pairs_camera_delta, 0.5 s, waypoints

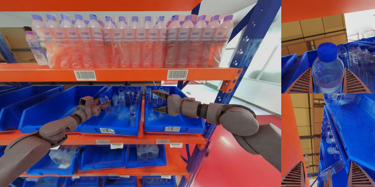R 81 43 501, -64 -10 76, 11 97 22, 104. L -277 55 632, 20 -31 93, 96 25 -12, 70. Base. Camera 565, 0 -91 -41

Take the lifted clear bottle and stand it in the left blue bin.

R: rotation rx=+0.1 ry=+0.0 rz=+0.0 grip=+1 | L: position x=-32 y=+54 z=+12 rotation rx=-10.0 ry=-3.7 rz=-2.9 grip=-41 | base forward=+0 left=+0 turn_left=+0.0
